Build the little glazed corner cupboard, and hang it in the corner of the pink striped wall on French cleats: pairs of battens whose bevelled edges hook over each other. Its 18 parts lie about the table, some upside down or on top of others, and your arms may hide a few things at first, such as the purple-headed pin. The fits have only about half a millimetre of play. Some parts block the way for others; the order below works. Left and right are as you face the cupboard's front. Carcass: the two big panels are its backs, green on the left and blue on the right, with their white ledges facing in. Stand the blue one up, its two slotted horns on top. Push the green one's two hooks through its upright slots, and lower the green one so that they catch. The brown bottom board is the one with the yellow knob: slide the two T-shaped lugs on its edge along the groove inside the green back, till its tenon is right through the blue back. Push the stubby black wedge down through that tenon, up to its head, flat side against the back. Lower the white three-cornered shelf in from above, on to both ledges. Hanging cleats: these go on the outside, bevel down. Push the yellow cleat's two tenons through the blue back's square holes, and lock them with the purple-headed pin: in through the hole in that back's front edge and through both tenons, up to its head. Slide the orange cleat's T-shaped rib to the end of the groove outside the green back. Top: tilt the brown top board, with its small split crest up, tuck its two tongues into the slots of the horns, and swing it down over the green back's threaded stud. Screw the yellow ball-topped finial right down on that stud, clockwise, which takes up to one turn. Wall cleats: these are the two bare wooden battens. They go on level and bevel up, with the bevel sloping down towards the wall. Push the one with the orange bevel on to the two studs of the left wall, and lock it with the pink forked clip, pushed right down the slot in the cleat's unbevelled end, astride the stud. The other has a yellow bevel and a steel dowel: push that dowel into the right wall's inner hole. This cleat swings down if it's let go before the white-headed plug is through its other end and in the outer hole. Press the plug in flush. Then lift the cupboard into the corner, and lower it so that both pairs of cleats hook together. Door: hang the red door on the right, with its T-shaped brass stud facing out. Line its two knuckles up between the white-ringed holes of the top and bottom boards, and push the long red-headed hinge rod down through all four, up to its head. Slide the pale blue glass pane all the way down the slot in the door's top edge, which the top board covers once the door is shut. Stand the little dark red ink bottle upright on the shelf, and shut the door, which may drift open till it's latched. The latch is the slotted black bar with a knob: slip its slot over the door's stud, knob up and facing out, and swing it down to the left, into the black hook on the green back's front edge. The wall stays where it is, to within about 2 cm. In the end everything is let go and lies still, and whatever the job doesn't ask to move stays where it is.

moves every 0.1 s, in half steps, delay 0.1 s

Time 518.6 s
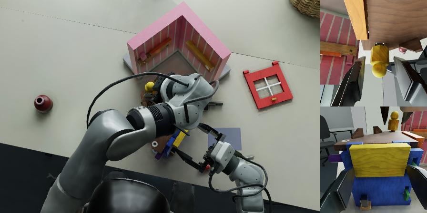C575 R513703286416498555555501584072e549699214 L494692310453583530446500416039e481639273

L498502501500500500460
L498500501500500500460
L500500500500500500474
L500500500500500500474
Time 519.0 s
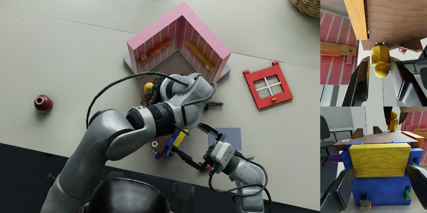C575 R513703286416498555555501584072e549699214 L494692310453583530446500416026e480638274

L500500500500500500474
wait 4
L500502500500516500490
L500502500500532500490
L501504497501546502490
L501504497501550502490
L501504497501550502490
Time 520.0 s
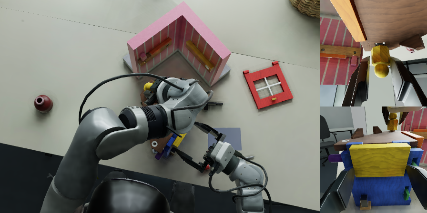C575 R513703286416498555555501584072e549699214 L494692311459583538433500426026e477635274

L501504497499550503490e470472494
L501504497501550502490e471474491
L501504497499550503490
L501504497499550503490
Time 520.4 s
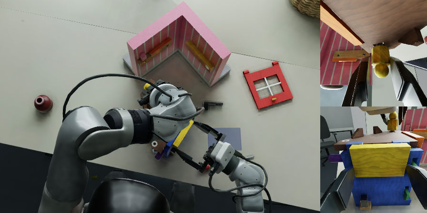C575 R513703286416498555555501584072e549699214 L494692311474583549413501451026e471630273

L501504497501550504490
L501504497501550504490
L499504498501550504490
L501504497499550504490
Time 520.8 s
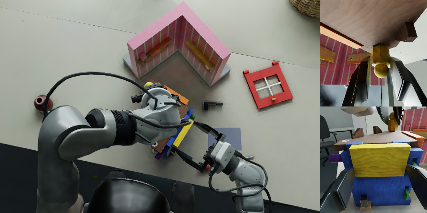C575 R513703286416498555555501584072e549699214 L494692311489583555402501478026e464627272

L501504496499550504490
L499504498501550504490
L499504498501550504490
L501504497501550504490
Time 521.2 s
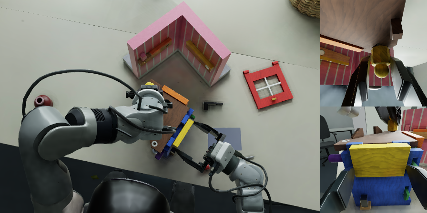C575 R513703286416498555555501584072e549699214 L494692311503583556400501503026e458626272

L499504498501550504490
L499504496501550504490
L499504496501550504490e454514508
L499504496500550506490e455518512
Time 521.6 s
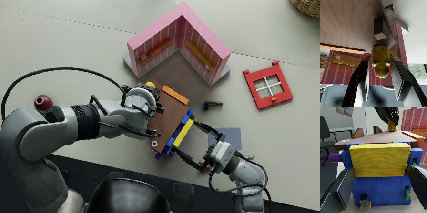C575 R513703286416498555555501584071e549699214 L494693311519583553405502531026e451626272

L501502497502550506490
L501504497503552508490
L501504497502550506490
L501504497501550504490
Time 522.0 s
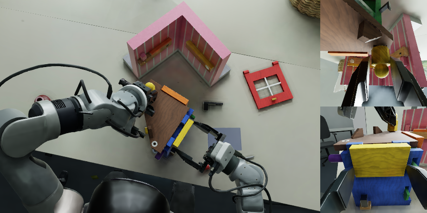C575 R513703286416498555555501584071e549699214 L493693311533582546417501556026e444629273

L499504498501550504490e475518509
L501502497501550504490e478520510
L501502497501550504490
L501502496502550506490
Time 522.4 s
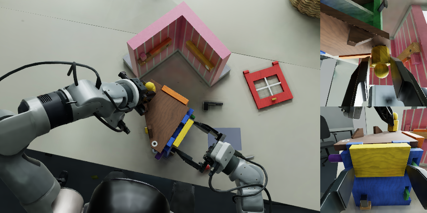C575 R513703286416498555555501584071e549699214 L494693311546582533439502579026e439631274

L501502496501550504490
L501502497501550504490
L501502497501550504490
L502502499501550504490
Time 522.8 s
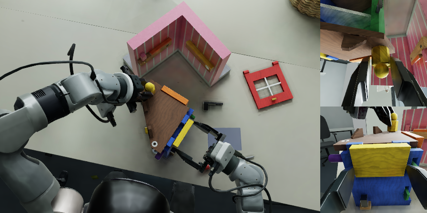C575 R513703286416498555555501584071e549699214 L493693311554582519464502593026e439633275

L502502499503550503490
L502500499503550503490
L502500499503550503490
L503500501503548503490
